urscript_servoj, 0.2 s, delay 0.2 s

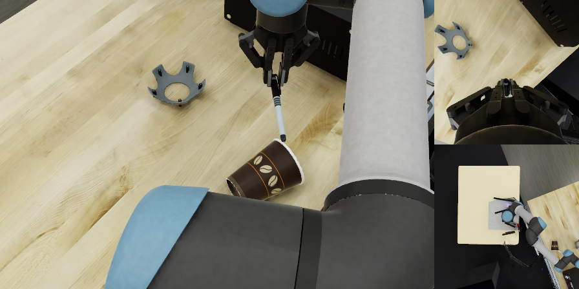R joints -222 -49 48 -84 -91 -15, 639 -409 143, -8 4 -100, -47 -89 0, 14. Camera 145 0 773, 52 -31 -79, -51 -86 1
servoj([-3.8809, -0.8588, 0.8355, -1.4602, -1.5961, -0.2540])
rq_move(214)

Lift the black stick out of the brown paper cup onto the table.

servoj([-3.7408, -0.9619, 1.0284, -1.5015, -1.6077, -0.2752])
rq_move(255)
